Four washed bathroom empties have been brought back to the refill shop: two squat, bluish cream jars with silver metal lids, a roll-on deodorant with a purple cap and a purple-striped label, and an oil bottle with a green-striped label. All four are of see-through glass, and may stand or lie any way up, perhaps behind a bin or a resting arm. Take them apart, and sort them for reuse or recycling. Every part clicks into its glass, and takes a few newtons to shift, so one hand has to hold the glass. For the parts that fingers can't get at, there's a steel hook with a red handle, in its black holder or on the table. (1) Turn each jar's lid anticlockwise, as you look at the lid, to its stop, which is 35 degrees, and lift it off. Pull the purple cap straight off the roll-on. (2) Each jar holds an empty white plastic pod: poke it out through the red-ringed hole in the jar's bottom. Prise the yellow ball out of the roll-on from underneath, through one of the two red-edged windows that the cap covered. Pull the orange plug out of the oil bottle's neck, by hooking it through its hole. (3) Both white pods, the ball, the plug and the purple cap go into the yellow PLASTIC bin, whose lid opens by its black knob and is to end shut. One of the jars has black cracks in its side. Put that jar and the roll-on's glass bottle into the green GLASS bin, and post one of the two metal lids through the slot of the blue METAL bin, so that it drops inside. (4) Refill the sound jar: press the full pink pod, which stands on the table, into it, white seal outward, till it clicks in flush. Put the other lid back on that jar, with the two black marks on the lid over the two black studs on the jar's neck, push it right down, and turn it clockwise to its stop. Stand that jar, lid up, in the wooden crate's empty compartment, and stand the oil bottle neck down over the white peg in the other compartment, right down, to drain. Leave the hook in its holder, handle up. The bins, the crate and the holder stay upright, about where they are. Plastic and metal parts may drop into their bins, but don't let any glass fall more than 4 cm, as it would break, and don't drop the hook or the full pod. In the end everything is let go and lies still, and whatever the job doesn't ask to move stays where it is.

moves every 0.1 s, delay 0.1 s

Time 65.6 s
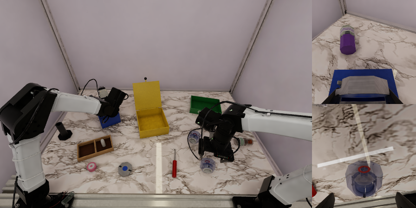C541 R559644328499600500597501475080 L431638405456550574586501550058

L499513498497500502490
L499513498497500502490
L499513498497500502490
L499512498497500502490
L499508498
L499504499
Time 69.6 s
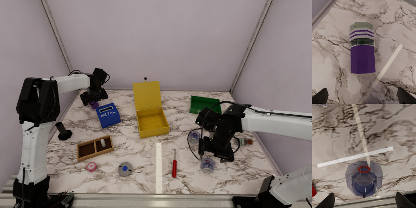C541 R559644328499600500597501475080 L409645422465583543580503560090

L496502508499499494500
L497500506499500494500
L498498505499500495500
L499496504500500495500
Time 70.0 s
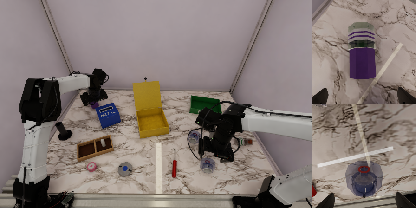C541 R559644328499600500597501475080 L407647423466584542580502561090

L500495504500500496500
L500495504500500496500
L500495504500500496500
L500495503500500496500
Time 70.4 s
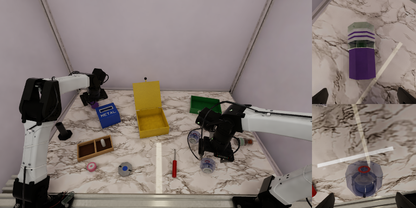C541 R559644328499600500597501475080 L408646424467585542580501560090

L499497501
hold
hold
hold
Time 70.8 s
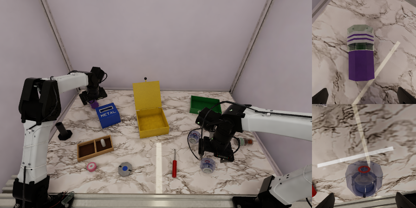C541 R559644328499600500597501475080 L407645424469586541580499560090

hold
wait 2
R499490501501499505494 L497506506502499501500
R497480502503499510494 L494513511503498500500
R492469504505498517495 L490523516503498500500
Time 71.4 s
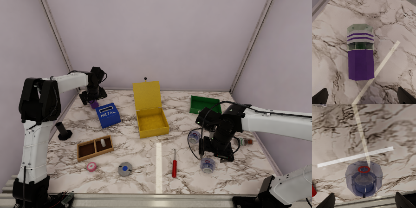C541 R560643329496600501597504475075 L407647424469586541579499561090

R486459505508497524500 L487529519503498500500
R481456506508496527500 L485531518502498501500
R477456508508495528500 L486531516501499501500
R472458510508494528500 L492517513
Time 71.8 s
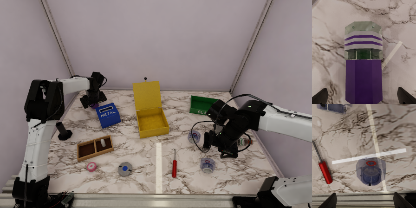C541 R558634330476597506594525475075 L403659427468587538578502563090

R467456513510494530500 L496505511504501500500
R464453516512494532500 L499496509504501500500
R463450517513494533500 L500493509505501500500
R463449518514494533500 L500493506504501500500
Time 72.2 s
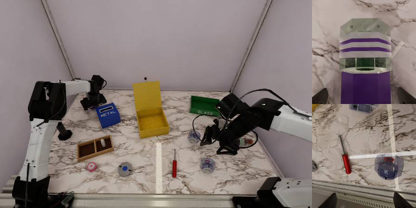C541 R553627332457590510587544478075 L402661428468586538578501563090

R462450517514494533500 L500494506503500500500
R462450517514494534500 L500495504503500500460
R463451516514494534500 L499496502502500500460
R464453515513495534500 L499496502502500500460
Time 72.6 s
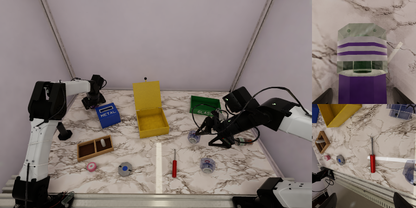C541 R544617337433573516571569487075 L402660430468585541578500562049

R464452514512495534500 L499497500501500500460
R463450514512495534500 L499498499500500500460
R463447513513495535500 L499498499500500500460
R464445513514495535500 L499498499500500500460
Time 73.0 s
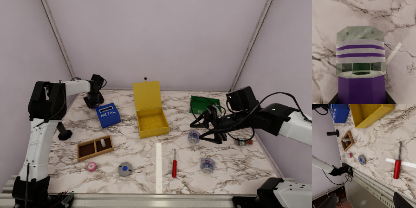C541 R536611341417553519552585492075 L402660430468585541578499562046

R464444512514495536500 L499498499
R464441511515494536500 L499498499
R463440511515494536500 L500498499
R462442509515493535500 L500498499
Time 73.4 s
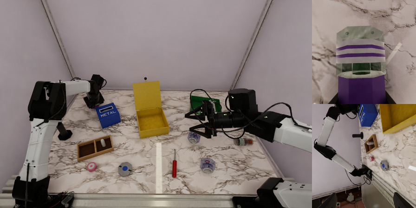C541 R529604345408531522531595498075 L402660430468585541578500562046

R463442507515494535500 L500498499
R464441505516494535500 L500498499
R464440504516495535500 L499498499
R466442502516496534500 L499497495498500500490
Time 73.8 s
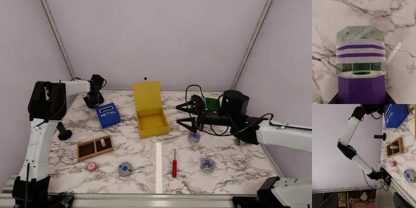C541 R518598349402506520507600504075 L402660430468585541578500562046

R470446500515497532500 L499496491496500500490
R482450498514498526500 L499483495498500500490
R493452496513499520500 L500469499500500500490
R500453495512500516500 L505455498502503497490
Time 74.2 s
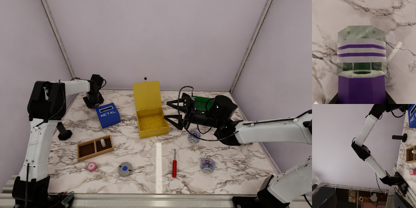C541 R510595351402489518491599509075 L402660428468586539578501562046

R501457494510500513500 L510443498504505493490
R500463494508499511500 L510446501506505493490
R500467494508499509500 L516443499509506491490
R500470494507499508500 L522447495509508490490
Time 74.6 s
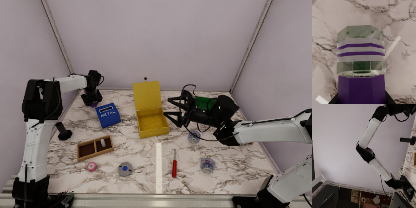C541 R510589350403482517484598514075 L404648425477589540581495558046

R500477495506500506500 L529451489508509488490
R501486496504500504500 L524464491506508491490
R502492498 L529467489506508491490
R502495499 L533470486506509490490
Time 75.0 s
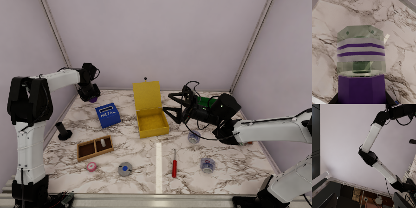C541 R510585349404477516480596518075 L408639420487589544583485554046

R501498500 L539470481505510488490
L544464480508511486490
R500502501 L548459481510511485490
R500503502 L547461480510511484490
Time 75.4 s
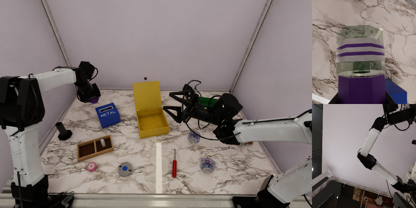C541 R510584349404476516479596518075 L417633410501590544585476546046

R500503502 L547463482510510483490
R500503501 L547466483510509483490
R499503501 L547468483510509482490
R499503501 L549468482510509482490
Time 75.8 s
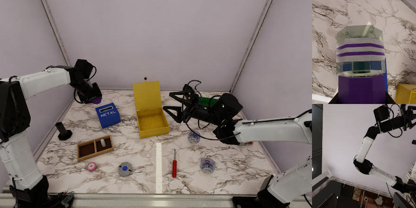C541 R510584349404476516479596518075 L426627401515587546585465539046

R500503501 L549466482511509481490
R500503501 L549465482511509481490
R499503501 L550464482512509480490
R499503500 L550464482512510480490
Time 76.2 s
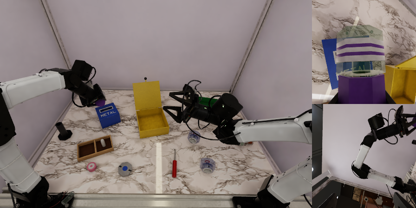C541 R510584349404476516479596518075 L435622393528583548582453533046

R499503500 L550465482511510480490
R499502501 L550465482511510480490
R500502501 L551465481511510479490
R500502501 L550464480511510479490
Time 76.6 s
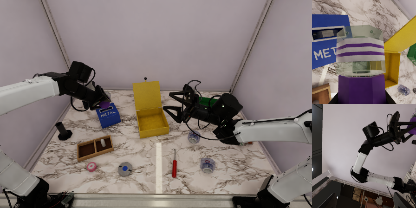C541 R510584349404476516479596518075 L445617383542577549577442525046

L551463479511510479490
L551461480512510478490
L551460480512509478490
L551460479512510478490
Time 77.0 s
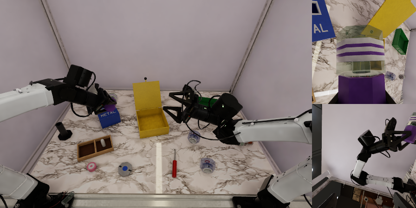C541 R510584349404477516480596518075 L455613374555568548570431517046

L550458479512510478490
L550457479512510477490
L550456478512509477490
L550455477512509477490
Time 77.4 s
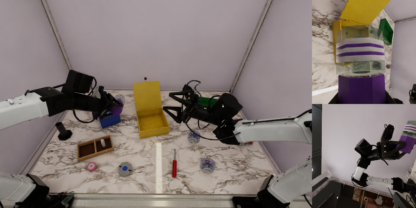C541 R510584349404477516480596518075 L465608364567558547561421510046

L550454477512509477490
L548452478513508477490
L547451478513508477490
L546450478513507477490
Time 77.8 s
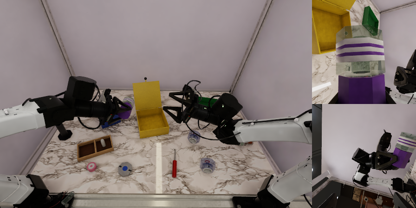C541 R510584349404477516480596518075 L477603354579545541549413501046

L545448478513506477490
L543448479512505477490
L538449482512504478490
L533451486511503480490
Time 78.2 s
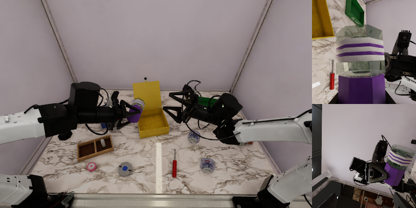C541 R510584349404477516480596518075 L487598345586534538539408494046

L528454490510502482490
L525457492509502483490
L523460493509502484490
L522462494508502485490
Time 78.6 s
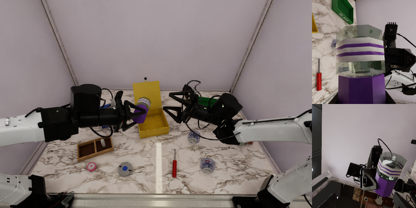C541 R510584349404477516480596518075 L491594342588528537534406491046

L521465495508502486490
L520467495507502487490
L520468496507502488490
L520469495507502488490
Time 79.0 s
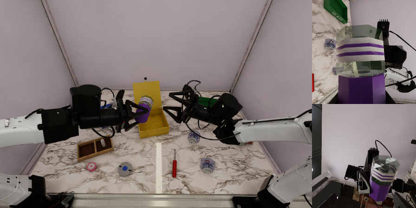C541 R510584349404477516480596518075 L493591340590525537531405489046

L519470496506502488490
L518471498506502488490
L516471500506501489490
L515472501506501489490
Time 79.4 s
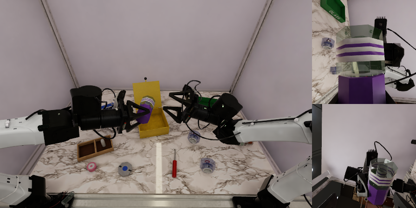C541 R510584349404477516480596518075 L494591340590523537529405488046

L515473500506501490490
L515473500506502490490
L513473500505502490490
L509471501505501490490
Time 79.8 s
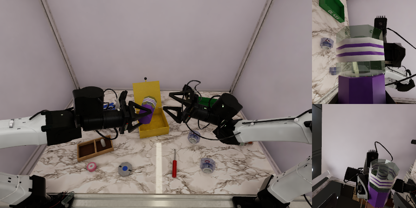C541 R510584349404477516480596518075 L497592339590523536529405488046

L505469501505500490490
L504471500505500491490
L502479500504500494490
L500490500502500497490
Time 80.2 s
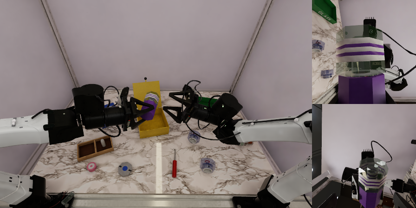C541 R510584349404477516480596518075 L498584340592514536521404484046

hold
L498504500
L498505500
L498505500
L498505500
L498505500
L499505500
L499504499
L499505499
L499504500
L499504500
L499504499
L499504499
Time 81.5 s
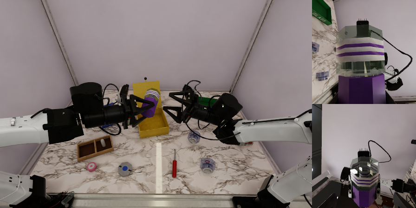C541 R510584349404477516480596518075 L498583340592513537520403483046

L499503499
L499502500
hold
R490500503497501499500
R481499506495502497500
R471496509495503497500
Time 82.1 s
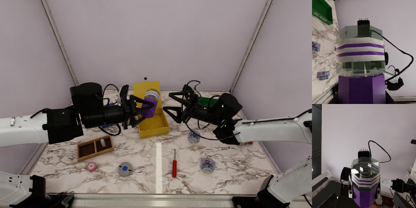C541 R508584350404477516480597517075 L498584339592513537520404483046

R466494509496503498500
R466494509497503499500
R466495509499502499500
R478496507
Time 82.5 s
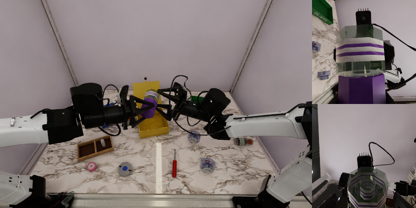C541 R497582351404479515480597513075 L498584339592513536521404484046

R488496505
R497499504501503499500
R499498503501503499500
R499498502502503500500
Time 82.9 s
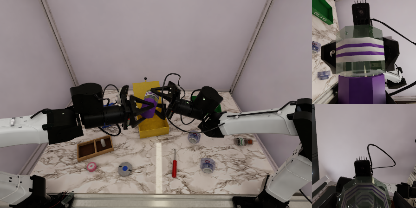C541 R495582351403479515481597512075 L498584339592513536521404484046

R499497502502503500500
R500496502502502500460
R500496501501501500460
R500497500501501500460
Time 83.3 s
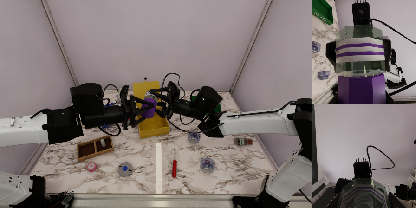C541 R494582352404480517482597513050 L498584340592514537521404484046

R501498500501500500460
R501498500500500500460
R501498499500500500460
R503498506500503501490 L502500496499503496490
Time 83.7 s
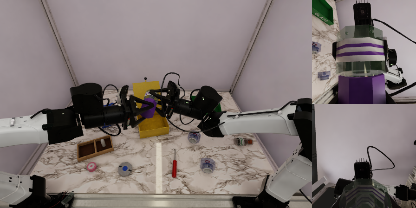C541 R494582352404480517482597514050 L498584340592514537521404484046

R506498512499506501490 L503500492498505493490
R508497517499508502490 L505500487497508488490
R510495521498510502490 L507498482496510485490
R512493526498512504490 L508495479495513482490
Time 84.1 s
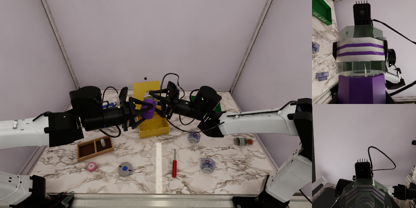C541 R494583352403482517484598514050 L498586339593506537513402485046

R515491531498515505490 L509493475495515481490
R518489536498517506490 L510491471496517480490
R521488542498520506490 L511490468496519480490
R521488541498519506490 L510489467496518480490
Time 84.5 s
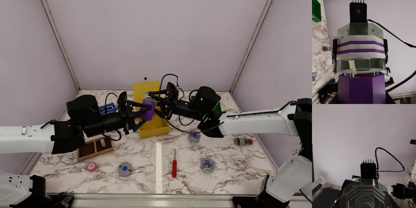C541 R494583353403482519485598514050 L497585338594494535498401488046

R520489538498518506490 L510488467497517480490
R516490531498515505490 L508489465497516481490
R515490529499514505490 L508489464498515483490
R514491527499514505490 L508490464499514485490
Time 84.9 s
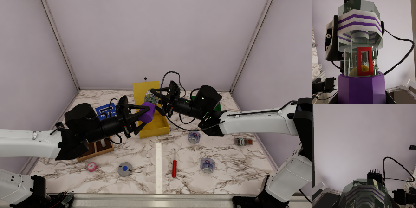C541 R495583356405481523484598513050 L497585335593481532483402491046

R513492525499513504490 L508491466499514488490
R512494524499512503490 L508492466500514490490
R510492517501508504490 L505503478497509495490
R507488507503503505490 L505518491494504501490
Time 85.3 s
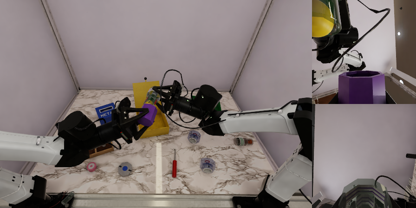C541 R498584363408483536486598512050 L497575324591462519464407488046

R502488498504500504490 L507525498493503505490
R500488494504497504490 L508527501493502507490
R499489493504497504490 L509527503493502508490
R499491494503497503490 L510529504492501509490
